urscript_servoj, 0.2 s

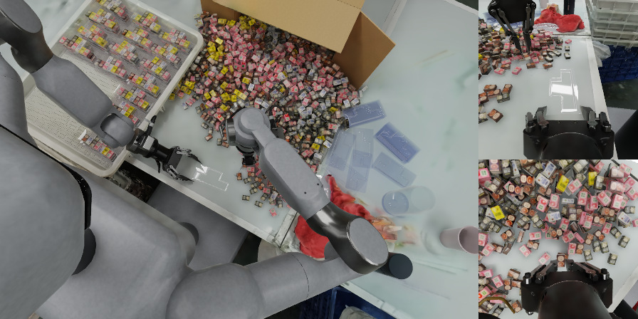R joints -5 50 -48 108 156 28 87, 356 -96 47, -3 1 -100, -79 -62 2, 15. L joints 153 45 -52 -117 -51 -18 -12, 239 35 10, 11 -76 -64, -99 -14 -1, 66. Camera 142 -197 1007, 20 12 -97, 51 -86 0
servoj([-0.0822, 0.8747, -0.8464, 1.8908, 2.7274, 0.4849, 1.5150]) # right
rq_move(211) # right
servoj([2.6660, 0.7934, -0.9071, -2.0418, -0.8832, -0.3107, -0.2172]) # left
rq_move(63) # left

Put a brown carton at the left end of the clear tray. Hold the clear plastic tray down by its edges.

servoj([-0.0315, 0.9307, -0.9187, 1.9241, 2.7846, 0.3036, 1.5284]) # right
rq_move(222) # right
servoj([2.6539, 0.8162, -0.8852, -2.0417, -0.8927, -0.3285, -0.2331]) # left
rq_move(77) # left
